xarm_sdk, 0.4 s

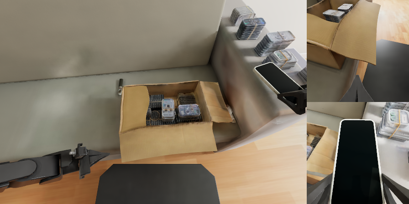R 456 -410 296, 69 17 -71, 33 -94 9, 79. L 303 194 114, 31 -84 -45, -94 -34 0, 0. Base. Camera 216 24 644, 51 0 -86, 0 -100 0
right.set_servo_cartesian([456.1, -410.0, 295.7, 172.4, -44.4, 24.4])
right.set_gripper_position(671)
left.set_servo_cartesian([302.8, 194.1, 113.9, -179.7, -63.5, -70.3])
left.set_gripper_position(0)
base.move(0.0, 0.0, 0.0)

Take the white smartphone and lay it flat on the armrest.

right.set_servo_cartesian([450.2, -429.1, 290.0, 172.6, -44.2, 19.7])
right.set_gripper_position(327)
left.set_servo_cartesian([302.8, 193.7, 113.8, -179.8, -63.5, -70.3])
